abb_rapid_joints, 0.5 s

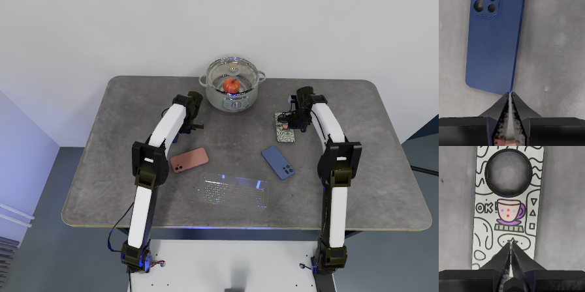R joints 2 136 124 -60 -5 5, 534 -262 53, 25 11 -96, 2 -99 -11, 0. L joints -17 139 129 -72 -23 -17, 497 213 66, 19 32 -93, 4 -95 -32, 0. Camera -89 50 925, 52 0 -86, 0 -100 1
T_ROB_R: MoveAbsJ [2.2,136.2,123.8,-59.9,-5.4,4.6], vmax, fine, tool0;
T_ROB_R: g_MoveTo 0.0;
T_ROB_L: MoveAbsJ [-17.4,138.8,128.6,-72.4,-22.5,-16.5], vmax, fine, tool0;
T_ROB_L: g_MoveTo 0.0;

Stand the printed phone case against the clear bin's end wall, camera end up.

T_ROB_R: MoveAbsJ [5.3,135.3,123.0,-56.4,1.3,7.1], vmax, fine, tool0;
